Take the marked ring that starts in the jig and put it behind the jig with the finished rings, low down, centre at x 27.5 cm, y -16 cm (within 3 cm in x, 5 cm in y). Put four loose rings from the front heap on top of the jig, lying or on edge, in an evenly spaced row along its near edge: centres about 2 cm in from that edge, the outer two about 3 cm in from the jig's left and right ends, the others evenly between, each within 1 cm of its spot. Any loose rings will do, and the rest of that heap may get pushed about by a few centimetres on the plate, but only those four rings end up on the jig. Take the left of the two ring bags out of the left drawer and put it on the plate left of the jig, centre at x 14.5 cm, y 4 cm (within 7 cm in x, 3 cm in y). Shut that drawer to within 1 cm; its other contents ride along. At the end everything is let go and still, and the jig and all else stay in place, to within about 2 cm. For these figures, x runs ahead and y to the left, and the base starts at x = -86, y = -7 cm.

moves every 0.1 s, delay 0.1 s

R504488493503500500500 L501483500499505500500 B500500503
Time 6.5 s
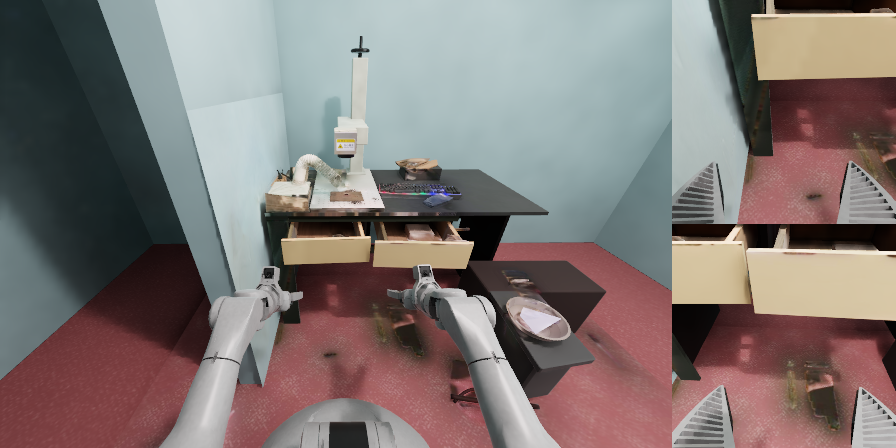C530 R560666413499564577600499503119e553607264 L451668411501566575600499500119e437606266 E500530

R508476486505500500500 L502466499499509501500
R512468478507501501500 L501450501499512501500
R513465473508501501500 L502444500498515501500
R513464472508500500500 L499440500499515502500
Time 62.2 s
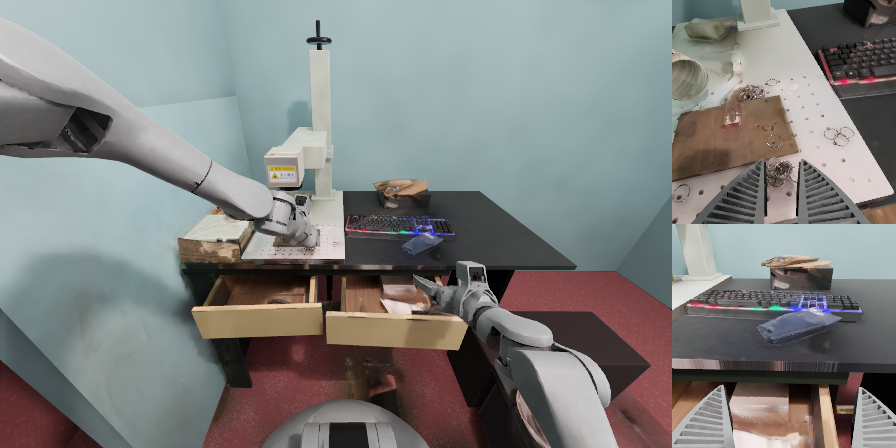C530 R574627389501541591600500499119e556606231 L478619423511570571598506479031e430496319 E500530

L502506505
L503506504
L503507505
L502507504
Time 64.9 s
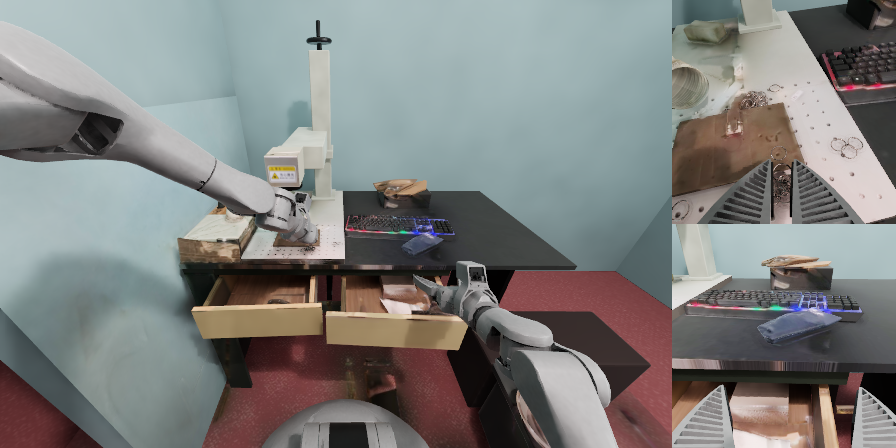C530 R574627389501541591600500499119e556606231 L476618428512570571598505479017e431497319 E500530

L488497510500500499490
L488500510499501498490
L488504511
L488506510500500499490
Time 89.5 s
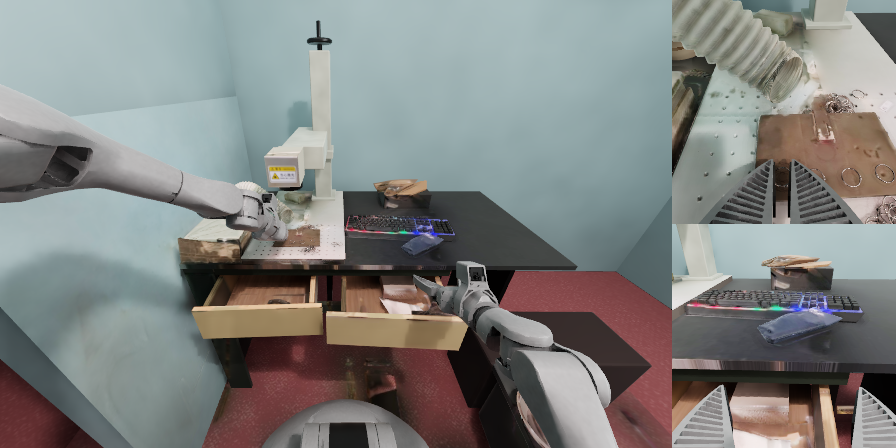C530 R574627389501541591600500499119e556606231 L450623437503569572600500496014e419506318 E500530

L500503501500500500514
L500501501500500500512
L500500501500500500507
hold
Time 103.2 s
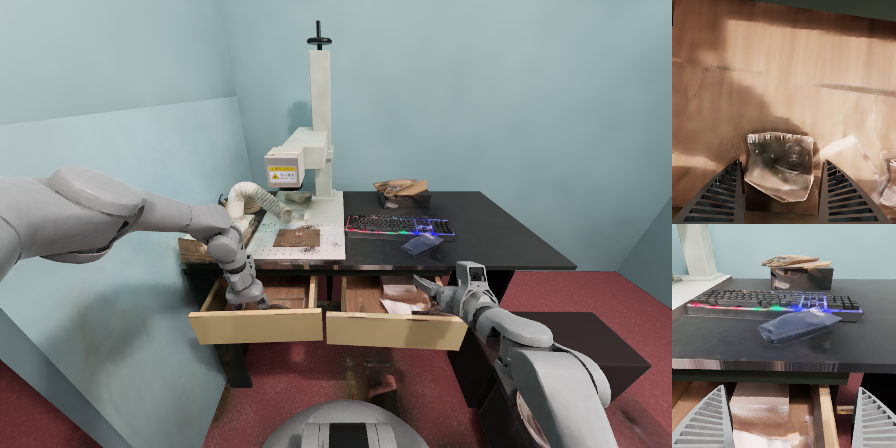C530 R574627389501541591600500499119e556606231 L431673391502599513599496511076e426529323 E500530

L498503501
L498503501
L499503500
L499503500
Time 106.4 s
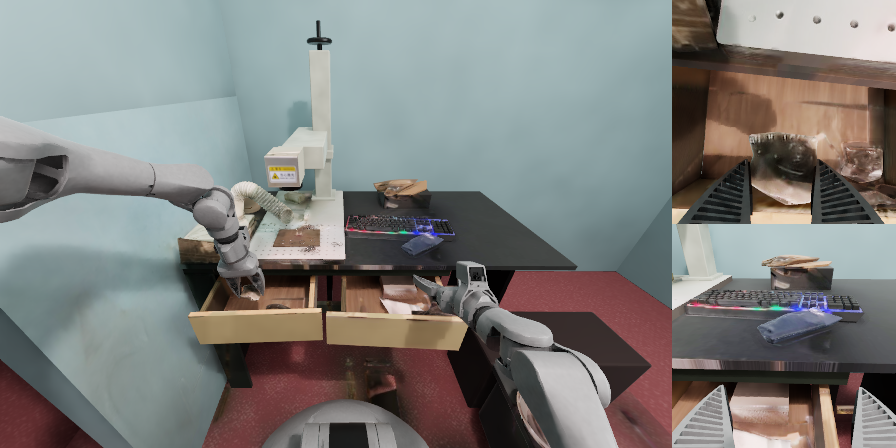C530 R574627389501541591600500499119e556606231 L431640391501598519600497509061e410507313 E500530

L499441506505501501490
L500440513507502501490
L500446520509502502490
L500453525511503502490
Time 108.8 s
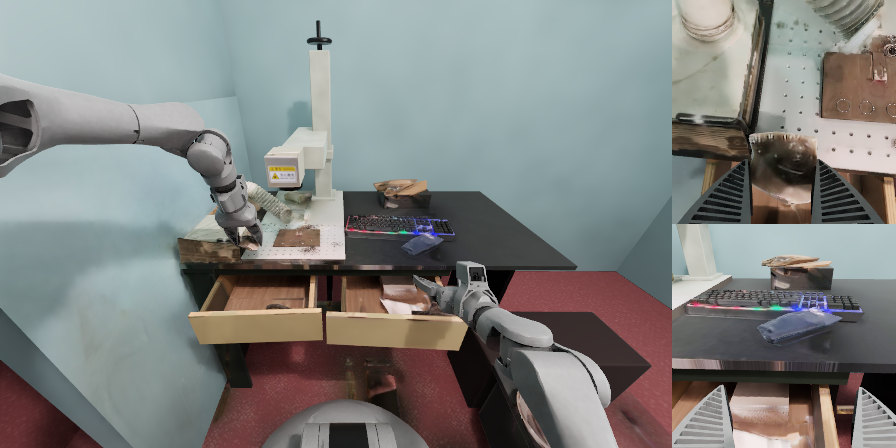C530 R574627389501541591600500499119e556606231 L430612414496593536600500509061e413498312 E500530

L502503514500499499490
L501502508
L501503508
L501503512500499500490
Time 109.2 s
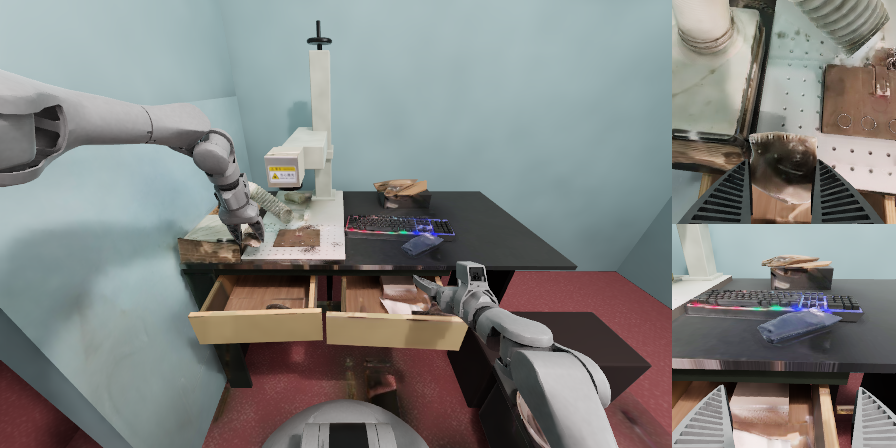C530 R574627389501541591600500499119e556606231 L430613419497593536599500510061e418500316 E500530

L501504513
L502505513
L502505513500499500490
L502505513
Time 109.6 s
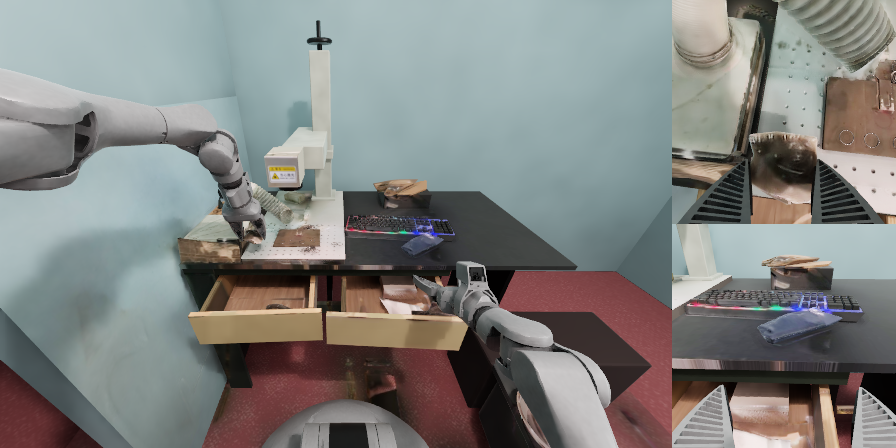C530 R574627389501541591600500499119e556606231 L430614425495593537599500512061e424503319 E500530

L503504509
L502508505
L502512504
L502515504
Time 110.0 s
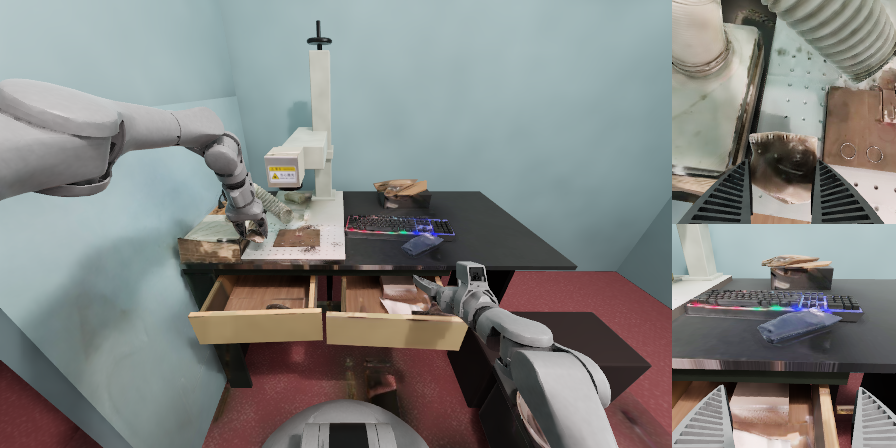C530 R574627389501541591600500499119e556606231 L430617429496593537599500512061e430507322 E500530

L501516504e506513505
L501512501e502509503
L500516496
L501514499
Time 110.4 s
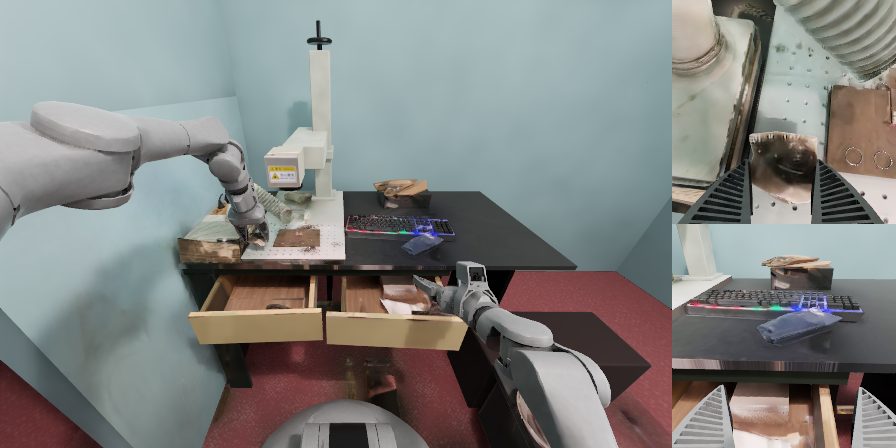C530 R574627389501541591600500499119e556606231 L430621429495593537599500512061e432511324 E500530

L501511501
L500509500
L500507500
L500506500
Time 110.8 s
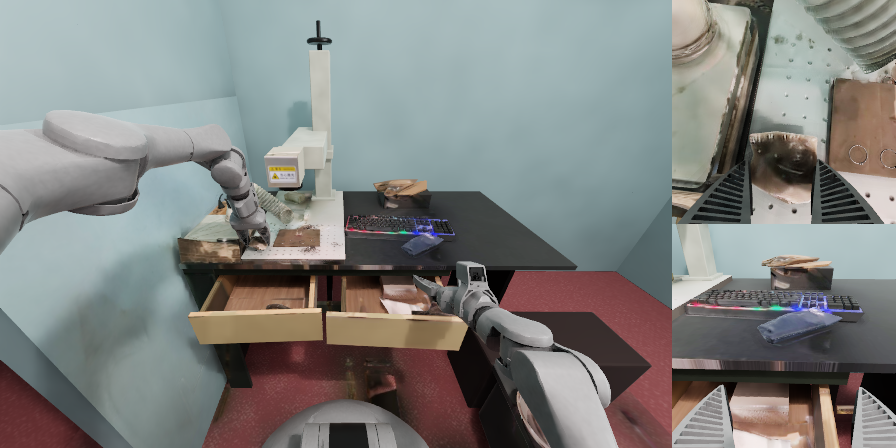C530 R574627389501541591600500499119e556606231 L430625429496593537599500512061e433513324 E500530

L500504500500500500514
L500502500500500500510
L499501500500500501507
hold
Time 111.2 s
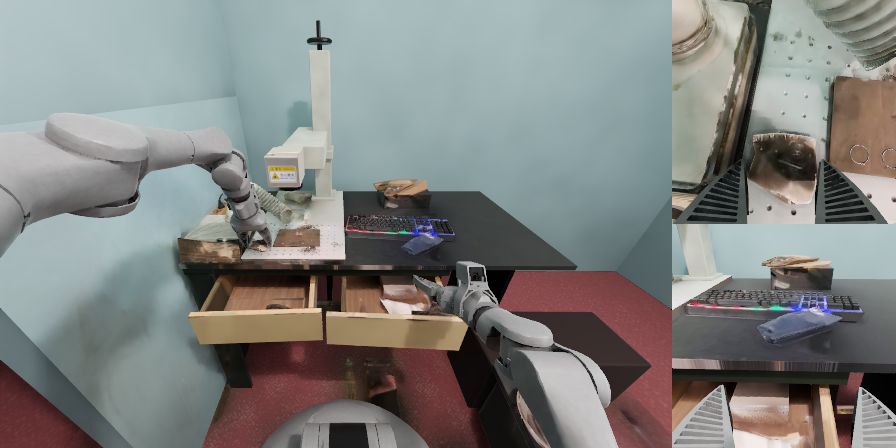C530 R574627389501541591600500499119e556606231 L431626430495593537599500512069e433513324 E500530

hold
hold
L500489495
L501479491
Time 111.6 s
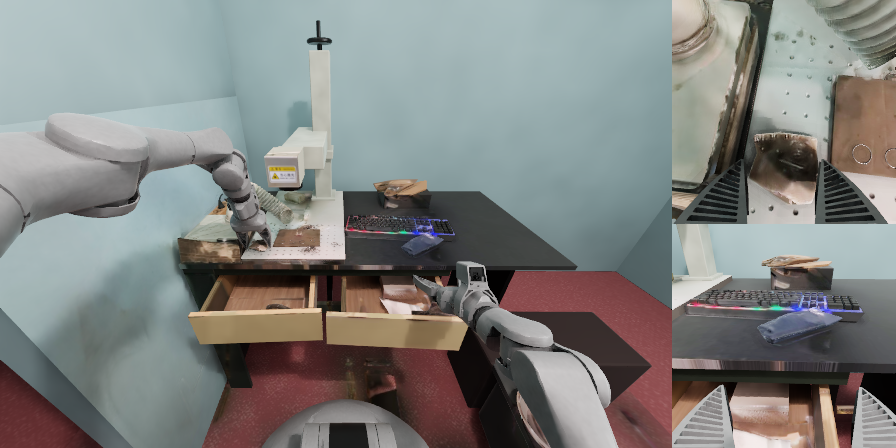C530 R574627389501541591600500499119e556606231 L430624428495593536599501512069e429510323 E500530

L500468491
L500463489
L500475494
L499489500
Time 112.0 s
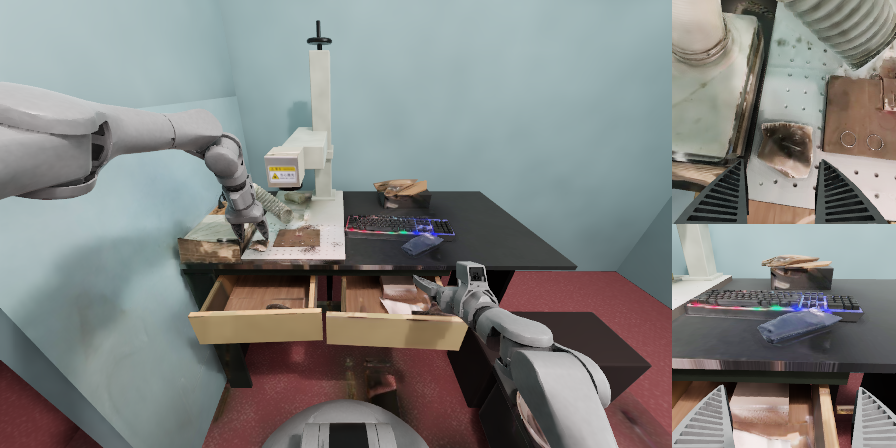C530 R574627389501541591600500499119e556606231 L430614424495593537599501512069e423505320 E500530

L500498501
hold
L502499501
L501499501
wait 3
L501500494
L501501488
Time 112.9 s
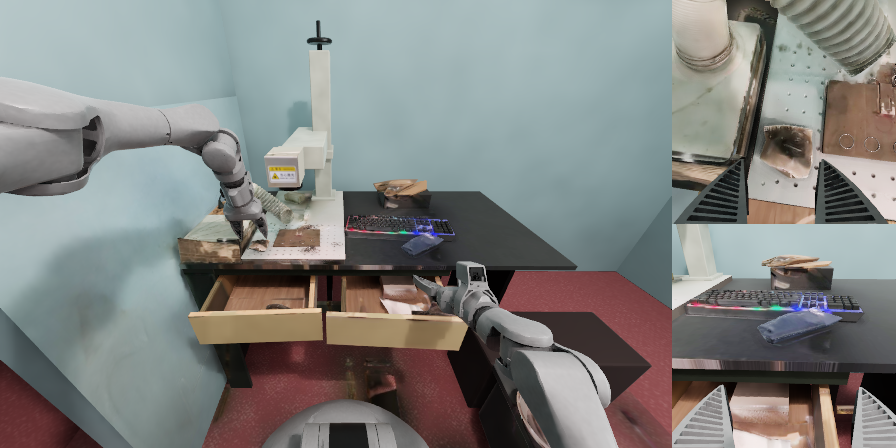C530 R574627389501541591600500499119e556606231 L431614423495593537599501512069e421503318 E500530

L499501486
L497501486
L497501485
L498501486
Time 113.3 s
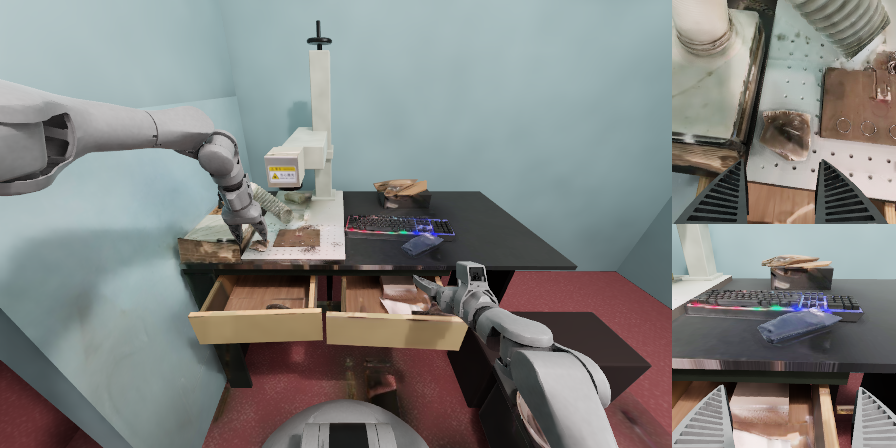C530 R574627389501541591600500499119e556606231 L431614418495593537599501512069e414502314 E500530

L498502487
L498503486
L498504485501500500500
L499505486
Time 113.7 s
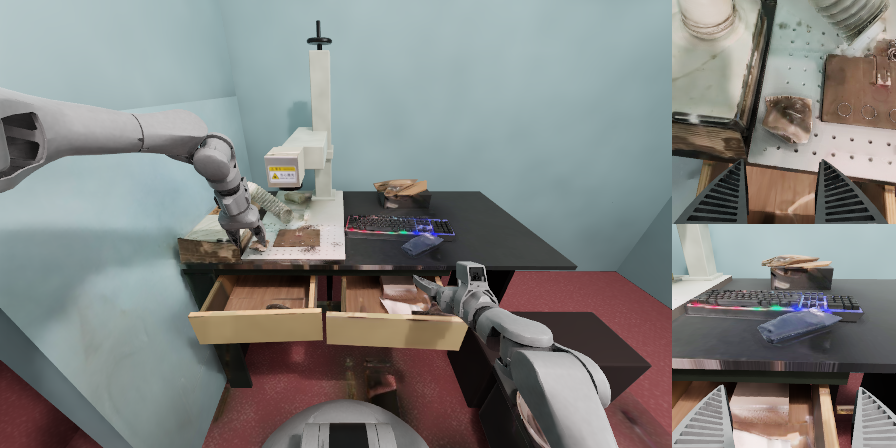C530 R574627389501541591600500499119e556606231 L431614412496593537599500511069e408501310 E500530

L497505486501501500500
L497504486
L498504486
L498504487
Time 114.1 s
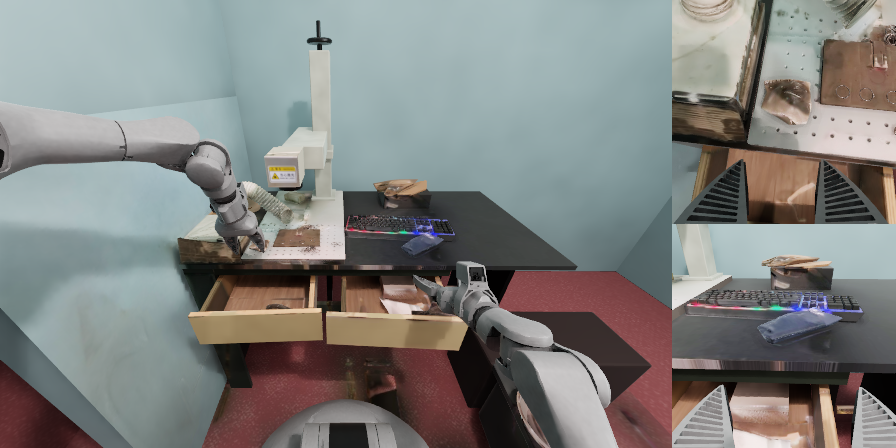C530 R574627389501541591600500499119e556606231 L432616406497592538599499510069e403501306 E500530

L498505487501501501500
L498507487
L498508487501501500500e492497491
L498507487501502500500e493497491
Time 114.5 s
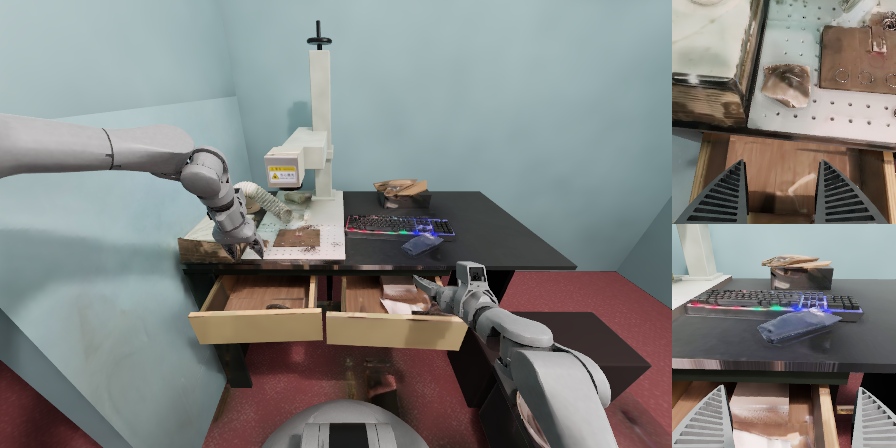C530 R574627389501541591600500499119e556606231 L431620400496592538600500509069e399502302 E500530

L501501491
L501505489501501500500
L499507487501501500500
L499507487501501500500
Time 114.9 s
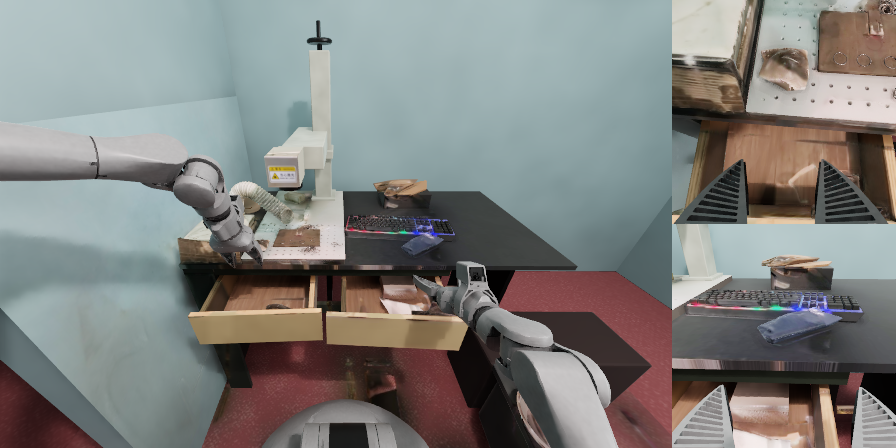C530 R574627389501541591600500499119e556606231 L433621395498591540600499506069e395502298 E500530

L499507488501501501500
L499508487501502501500
L500508487
L500508487501501500500
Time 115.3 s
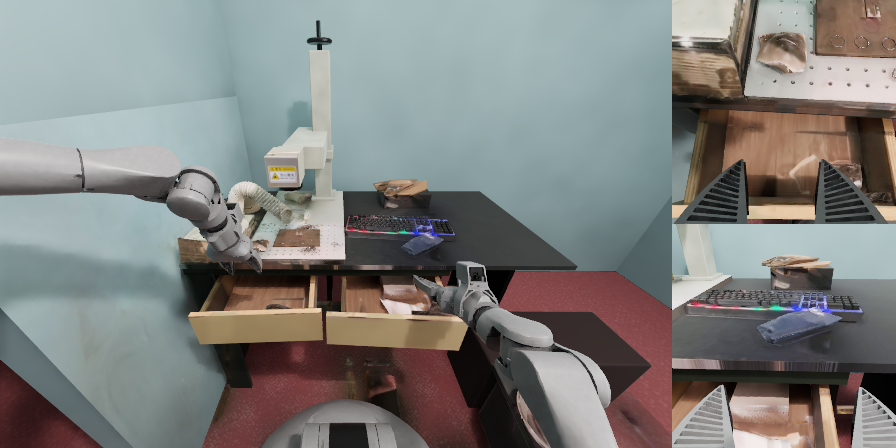C530 R574627389501541591600500499119e556606231 L433624390499591541600500504069e392504295 E500530

L500507487
L500508487501501500500e495499492
L500507488e495498492
L502501492502502500500
